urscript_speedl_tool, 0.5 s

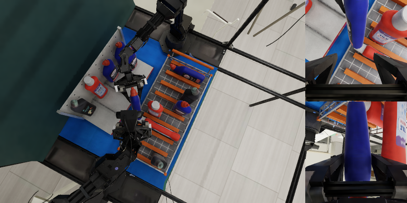R -90 789 185, 18 60 -78, 95 8 29, 44. L -80 727 60, -2 83 56, 100 -1 4, 62. Camera 1029, 0 98 21, 100 0 0

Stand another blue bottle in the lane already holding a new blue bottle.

speedl(in_tool([0.039, 0.011, -0.046, -0.38, 0.11, -0.57]), a=5) # right
rq_move(255) # right
speedl(in_tool([0.004, -0.006, -0.012, -0.11, 0.01, 0.13]), a=5) # left
rq_move(0) # left
